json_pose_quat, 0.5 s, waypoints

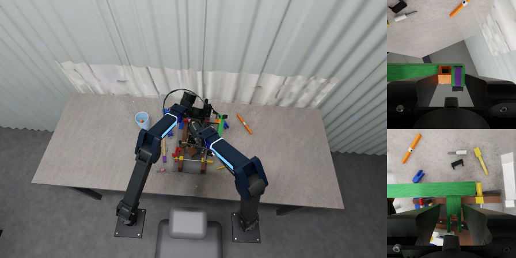R 348 -99 215, 34 -23 -91, -90 19 -39, 37. L 480 -122 249, -2 -93 -38, 92 -16 36, 45. Camera -82 -27 1173, 47 2 -88, 4 -100 0
{"right": {"position": [0.348, -0.099, 0.215], "rotation": [0.065, -0.602, 0.770, -0.200], "gripper": 0.037}, "left": {"position": [0.480, -0.122, 0.249], "rotation": [0.463, 0.697, 0.451, -0.312], "gripper": 0.045}}

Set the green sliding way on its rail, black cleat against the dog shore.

{"right": {"position": [0.345, -0.099, 0.212], "rotation": [0.056, -0.611, 0.766, -0.192], "gripper": 0.038}, "left": {"position": [0.474, -0.124, 0.256], "rotation": [0.465, 0.694, 0.439, -0.330], "gripper": 0.000}}
